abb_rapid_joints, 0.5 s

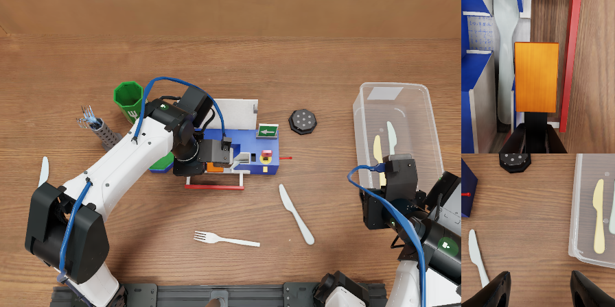R joints -34 51 56 -66 -22 -34, 209 -316 212, 57 5 -82, 9 -100 0, 43. L joints -29 107 86 -65 8 61, 304 53 103, -4 -15 -99, -100 1 4, 14. Camera 53 -32 861, 35 1 -94, -1 -100 -1
T_ROB_R: MoveAbsJ [-33.8,50.8,55.8,-66.1,-21.9,-33.5], vmax, fine, tool0;
T_ROB_R: g_MoveTo 43.1;
T_ROB_L: MoveAbsJ [-28.8,106.9,86.1,-65.5,8.3,60.8], vmax, fine, tool0;
T_ROB_L: g_MoveTo 14.0;

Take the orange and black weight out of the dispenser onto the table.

T_ROB_R: g_MoveTo 43.7;
T_ROB_L: MoveAbsJ [-19.3,95.4,69.9,-59.5,10.0,71.2], vmax, fine, tool0;
T_ROB_L: g_MoveTo 8.0;
